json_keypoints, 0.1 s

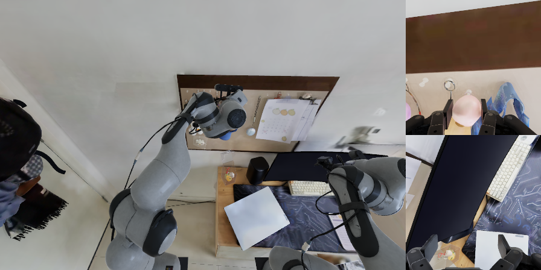R 356 -494 449, 49 1 -87, -79 -42 -45, 89. L 682 -14 668, 93 5 -37, 1 -99 -11, 44. Camera -63 75 1153, 70 1 -71, 0 -100 -2
{"right": {"points": [296.6, -495.6, 553.6, 398.9, -471.2, 474.0, 312.9, -517.2, 424.5]}, "left": {"points": [570.5, -20.1, 713.0, 682.0, -45.6, 664.6, 681.3, 18.2, 671.9]}}

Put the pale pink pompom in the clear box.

{"right": {"points": [296.5, -495.5, 553.6, 398.9, -471.1, 474.1, 312.8, -517.2, 424.5]}, "left": {"points": [571.0, -20.7, 713.0, 682.7, -47.5, 665.4, 682.2, 16.9, 672.1]}}
